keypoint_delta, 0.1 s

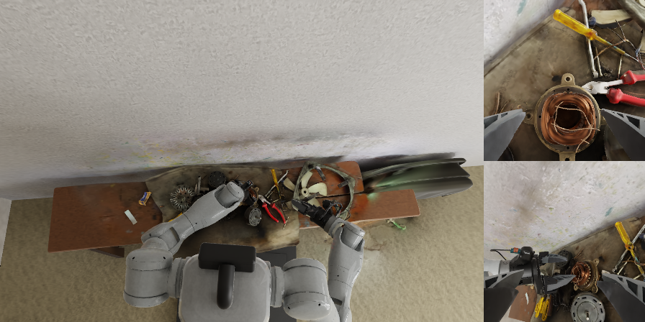R 253 1236 224, -68 39 62, 56 82 9, 79. L 42 1386 305, 34 90 27, 66 -2 -75, 78. Camera 1494, 1 95 32, 100 -1 0

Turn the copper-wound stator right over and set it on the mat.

L502504496499502496495498505
